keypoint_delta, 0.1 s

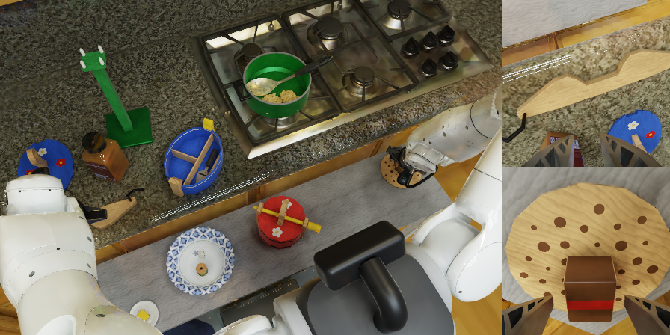R 482 1049 558, 21 91 35, -87 1 50, 51. L -387 804 290, -24 93 29, -97 -19 -17, 20. Camera 977, 0 89 46, 100 0 0

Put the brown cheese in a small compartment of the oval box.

R503511504495500502503499498 L500500500505501500496499499
